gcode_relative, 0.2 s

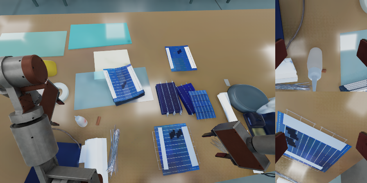R 341 -224 101, 7 23 -97, -85 -49 -18, 84. L 482 424 129, 2 2 -100, 100 -2 2, 84. Camera 311 125 676, 44 -6 -89, -4 -100 5

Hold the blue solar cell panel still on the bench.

T1 G91 G1 X-7.1 Y27.5 Z-3.5 A0.8 B3.8 C-7.5 S84.0
